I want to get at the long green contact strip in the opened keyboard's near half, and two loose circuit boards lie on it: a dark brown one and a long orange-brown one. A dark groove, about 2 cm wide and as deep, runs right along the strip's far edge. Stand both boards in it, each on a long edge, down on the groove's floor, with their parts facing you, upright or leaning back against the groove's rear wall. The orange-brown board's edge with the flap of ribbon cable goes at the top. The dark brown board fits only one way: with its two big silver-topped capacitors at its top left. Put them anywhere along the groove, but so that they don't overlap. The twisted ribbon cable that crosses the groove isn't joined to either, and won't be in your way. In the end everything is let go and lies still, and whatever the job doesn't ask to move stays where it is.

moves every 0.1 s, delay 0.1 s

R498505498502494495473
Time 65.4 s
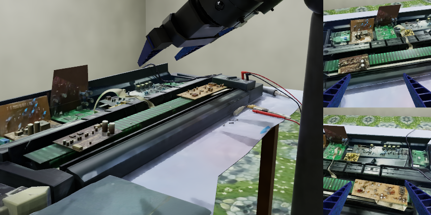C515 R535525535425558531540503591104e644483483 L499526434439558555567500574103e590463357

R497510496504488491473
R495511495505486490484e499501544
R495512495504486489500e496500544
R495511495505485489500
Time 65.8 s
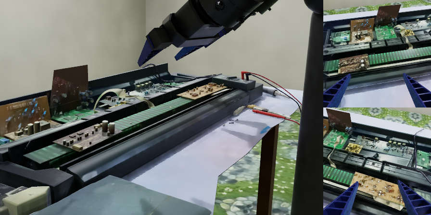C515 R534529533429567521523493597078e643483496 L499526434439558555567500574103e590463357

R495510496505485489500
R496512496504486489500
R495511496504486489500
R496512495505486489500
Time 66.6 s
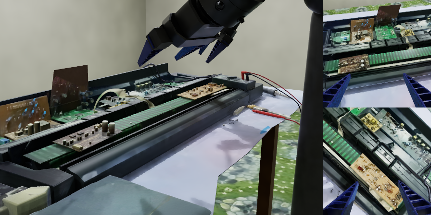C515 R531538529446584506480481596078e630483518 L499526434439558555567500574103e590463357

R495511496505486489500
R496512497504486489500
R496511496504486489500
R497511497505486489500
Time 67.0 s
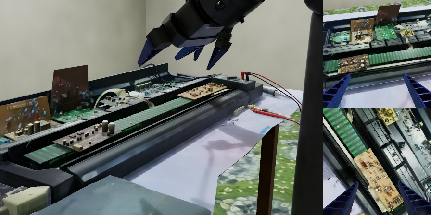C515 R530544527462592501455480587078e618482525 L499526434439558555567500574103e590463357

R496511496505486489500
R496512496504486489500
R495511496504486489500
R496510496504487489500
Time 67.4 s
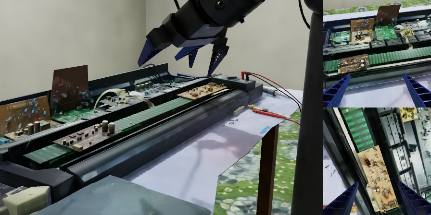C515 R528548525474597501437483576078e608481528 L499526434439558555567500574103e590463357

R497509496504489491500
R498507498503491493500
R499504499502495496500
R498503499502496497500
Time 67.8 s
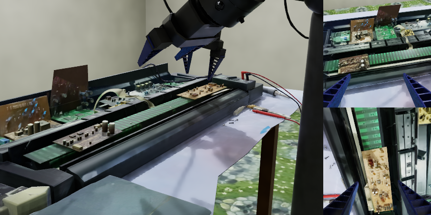C515 R527551524486599503425487565078e598479528 L499526434439558555567500574103e590463357

R499505498502494495500e486494504
R498506498502493494500e483492505
R498505501503493494500
R499503500502496497500
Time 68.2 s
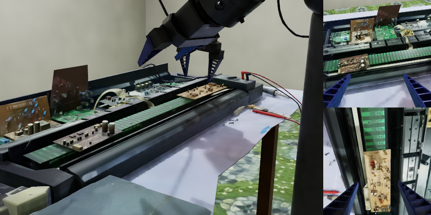C515 R527553523492600504419491558078e594477529 L499526434439558555567500574103e590463357

hold
hold
hold
R499509501
R499516501
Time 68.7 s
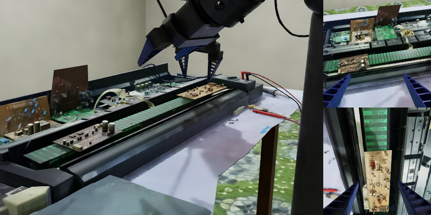C515 R526554523493600505418491556078e592477529 L499526434439558555567500574103e590463357

R500518500
R500515500499500500500
R500511500
R501509500
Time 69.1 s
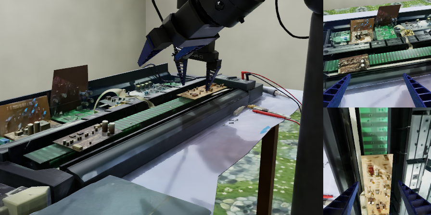C515 R526560524493600505418491556078e592478527 L499526434439558555567500574103e590463357

R501508499
R501508500
R500508500
R500508500
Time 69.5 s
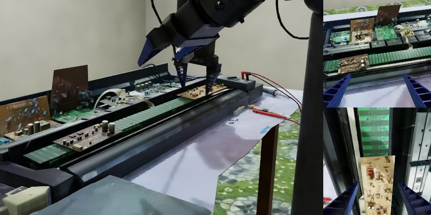C515 R526563524493600505418492556078e591478526 L499526434439558555567500574103e590463357

R500506499
R500503499
hold
hold
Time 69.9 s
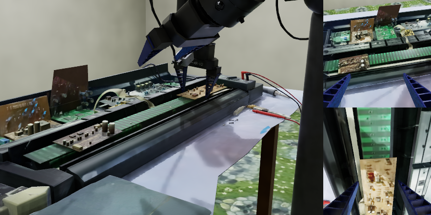C515 R526564524493600505418492557078e591479526 L499526434439558555567500574103e590463357

hold
R500501500500500500470 L500500500500500500460
R501501500500500500470 L500500500500500500460
R501500500500500500482 L500500500500500500460
R501500500500500500487 L500500500500500500460
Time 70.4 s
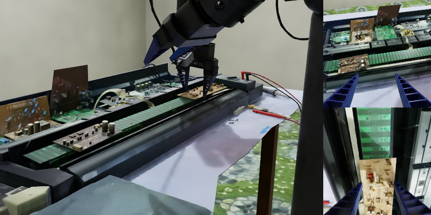C515 R525565524493600505418492556061e591479526 L499526434439558555567500574066e590463357

R501500500499500500487 L500500500500500500466
R500500500500500500487 L500500500500500500481
R500500501 L500500500500500500494
hold
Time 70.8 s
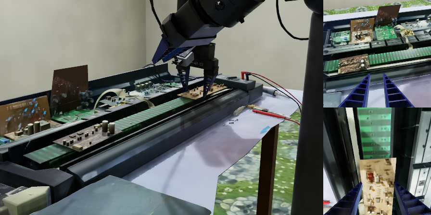C515 R526565524493600504418492556061e591479526 L499526434439558555567500574027e590463357

hold
hold
R500490499499501500490 L501501508500501496500
R499479499 L501501515501502491500
R495478498496506500490 L500498521502503490500
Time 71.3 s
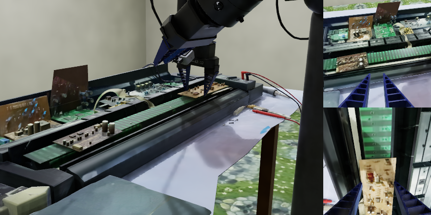C515 R526561523494600504418493557061e591478526 L500527437444562556568495573026e587466357

R492482496494510500490 L499498520501503491500
R491487495492513499490 L499498520501502491500
R491491493491515499490 L499498520501502491500e467518499
R490492494491517499490 L499498520502503491500e464517499
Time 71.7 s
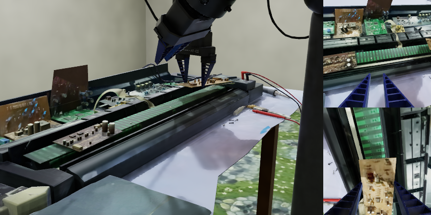C515 R524556520495600493430501571061e589477526 L500527444456569558568484572026e576474359

R491492493490516498490 L500499520501504491500
R490492493490516499490 L499500518501503490500
R490493494490517499490 L499500519501502491500
R491493493490516498490e493494503 L499500518501502491500
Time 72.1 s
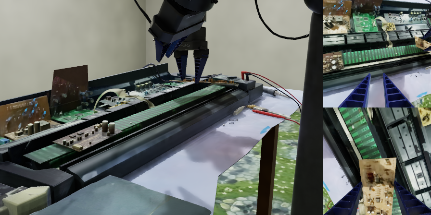C515 R521554517494598482446512583061e586477525 L501527451467572561568474568026e565480360

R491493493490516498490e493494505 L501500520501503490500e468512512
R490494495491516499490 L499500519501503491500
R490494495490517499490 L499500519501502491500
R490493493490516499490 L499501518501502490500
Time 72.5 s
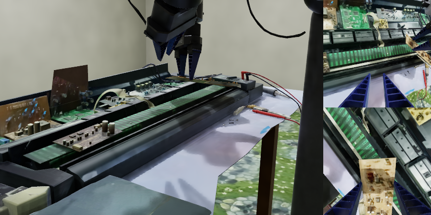C515 R518551514491595469468527591060e584475526 L502527459480575563566463565026e553485366

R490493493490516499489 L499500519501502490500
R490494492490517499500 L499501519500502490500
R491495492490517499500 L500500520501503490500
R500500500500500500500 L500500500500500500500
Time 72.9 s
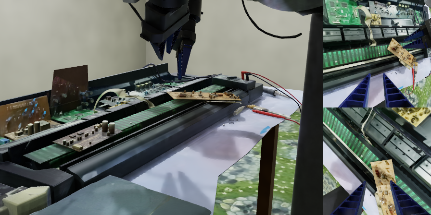C515 R514549510483589457493542590048e583476525 L503528468496577564562451562026e543488372

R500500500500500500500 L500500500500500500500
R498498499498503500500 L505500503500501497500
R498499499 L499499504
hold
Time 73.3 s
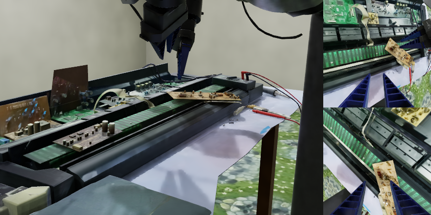C515 R514549510483589457493542590048e584476525 L503527468496577564562452562026e542488374

hold
hold
R505498501507498500529
R511497502513495499529
R514497501515492499518
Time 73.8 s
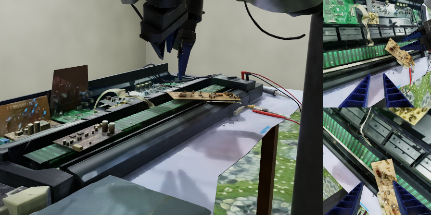C515 R516548511484592465491534594074e586477525 L503527468496577564562452562026e542488374

R514497502515493500500
R515498502515493500500e511500508
R515499501515492499500e509497509
R513504502515492499500
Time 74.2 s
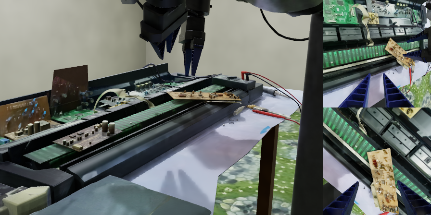C515 R521548512487597482483516597076e590478526 L503527468496577564562452562026e542488374

R510506501513493500500
R510506501509496500500
R508506501506497499500
R506506502505497499500e501496506
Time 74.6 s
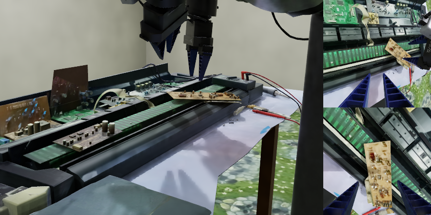C515 R525550512489599497475500597076e592479526 L503527468496577564561452562026e542488374

R506506501505498500500e500495507
R503504502505498500500
R503504501505497500500
R502504502505498500500
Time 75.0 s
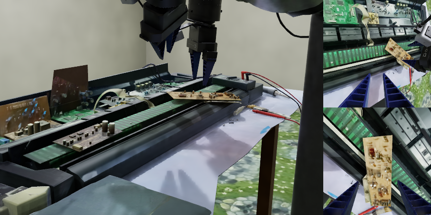C515 R527552513489599503473494596076e592478527 L503527468496577564561452562026e542488374

R503504500504498500500
R502502500
Re499497504
hold
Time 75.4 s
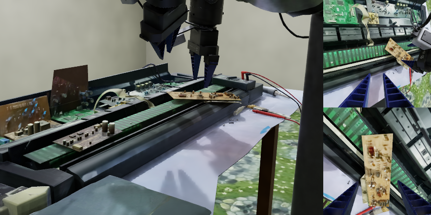C515 R528554513489599506471491595076e592478527 L503527468496577564561452562026e542488374

R499499501
hold
hold
hold
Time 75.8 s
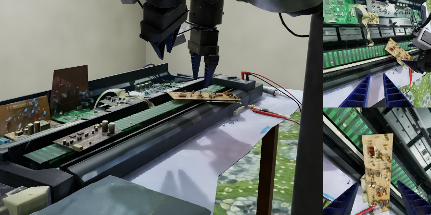C515 R528554513489599507471490595076e592478528 L503527468496577564561452562026e542488374

hold
R499509501
R498516502
R499517502
R500514501
R501512500
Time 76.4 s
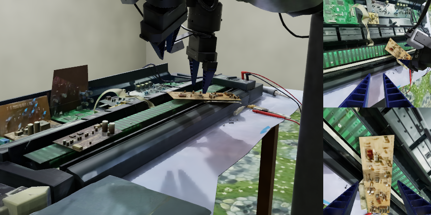C515 R527558513489599507471490595076e592478527 L503527468496577564561452562026e542488374

R501510500
R501508500
R501508501500500500500
R501508500
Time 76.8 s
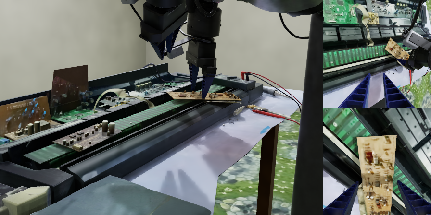C515 R527562514488599507471490595076e591479526 L503527468496577564561452562026e542488374

R501508500
R500507500
R501505500
R501502500
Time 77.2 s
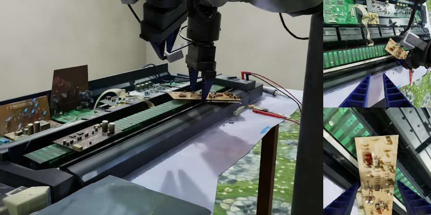C515 R527564514489599507471490595076e591479525 L503527468496577564561452562026e542488374

hold
hold
R501501499500501500471
R501501499500501500471
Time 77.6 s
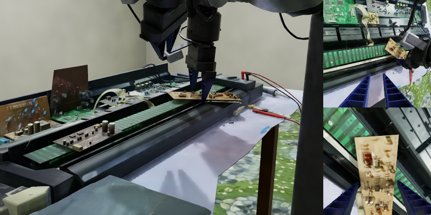C515 R527564514489599507471490595071e591479525 L503527468496577564561452562026e542488374

R501501499500500500482
R500501499500500500486
R500501499500500500486
R500500500500500500486
R500489499 L499501505501501496500
R499479498499501500490 L498502510502501491500
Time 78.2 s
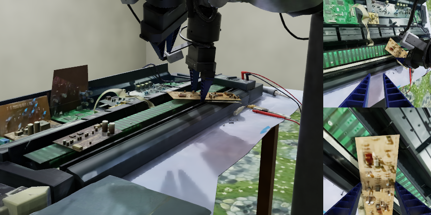C515 R527564514489599507471490595062e591479525 L503528468497577564561451562026e541488375

R494476497495505500490 L495502512502500490500
R490478496491509501490 L495502512502500490500
R488482495488511500490 L496501512502500490500
R488485493487513499490 L496502511502500490500
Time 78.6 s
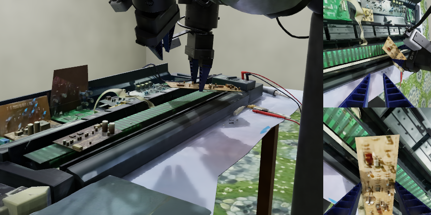C515 R525555510490599496481502598062e590478526 L502528474510574567553439559026e534488380

R487487492487514499490 L496502512502500489500e482497509
R487488491486513500490 L496502512502500489500e481496509
R487489492486513500490 L495502511502500490500
R486489492486514499490 L496502511502500490500
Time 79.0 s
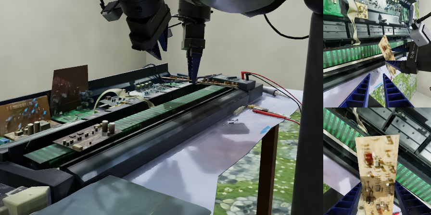C515 R521552506489597480498520598062e588477526 L501529478520570569544431557026e528488384

R486488491485514499490 L496503513502500490500
R486488491486514500490 L498504515502500490500
R487489492487513500490 L499505516502500490500
R490491492487511499490 L500505515502500491500e487495512
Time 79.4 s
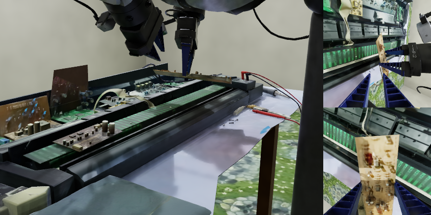C515 R515547501484590461518542589062e587477525 L501530485531563571532423555026e523487391

R493494496491508499490 L499504510501500494500e488495507
R494495497494506500490 L499506507500500497500
R494495496495505500490e500497504 L500504507501500497500
R496496497495505500490e501497505 L502503507501500497500
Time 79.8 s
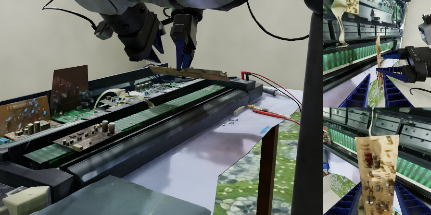C515 R513545499481586453526551582062e586477525 L501532488535560572527420554026e520486394

R497497501497503500490 L501503506500500498500
R496497500497503500490 L501502506501500498500
R496497499497503500490 L500502506501500498500e492496502
R496496498497503500490 L500502505501500498500e492496501
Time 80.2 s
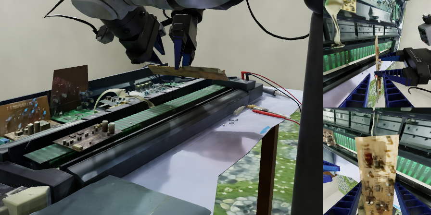C515 R513544498479584449530555578062e587477525 L501533491537558572524419553026e519486397

R497497499497503500490 L499503503
R498498500 L499501502
L500500501
hold
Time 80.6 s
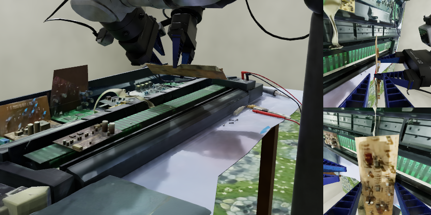C515 R512543498477582448533557575062e587477525 L501534492538557572523418553026e518485397

hold
L503505505
L505509509501501500500
L505510509
L503508508
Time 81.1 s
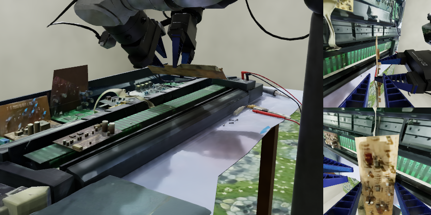C515 R512543498477582447533557575062e587477525 L503536494539557573524418552026e518485399

L502505504
L502503504e496498498
L501503504e495497498
L501505503500501501500
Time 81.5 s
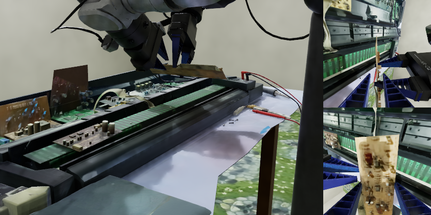C515 R512543498477582447533557575062e587477525 L504538496539556573523417551026e517485400

L501504503
L502503504
L502503504
L501503503
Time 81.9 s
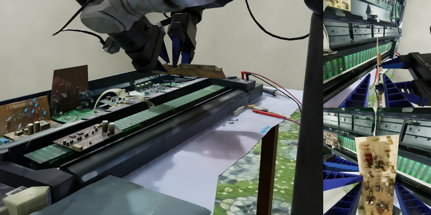C515 R511543498477582447533557575062e587477525 L505539498539556573524418551026e517484401

L500501502
Le496498496
Le496498496
L498501498
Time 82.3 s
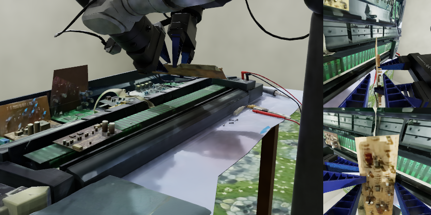C515 R511543498477582447533557575062e587477525 L505540499539556573524417551026e517484401

hold
hold
hold
hold
hold
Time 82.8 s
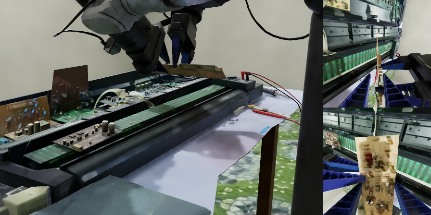C515 R511543498477582447533557575062e587477525 L505540498539556573524417551026e516484401

L500500500500500500474
L500500500500500500474
L500500500500500500486
L500501500500500500495
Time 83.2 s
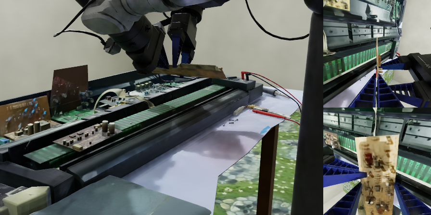C515 R511543498477582447533557575062e587477525 L505540498539556573524417551005e516484401

L500501500500500500495
L500501500500500501495
hold
hold
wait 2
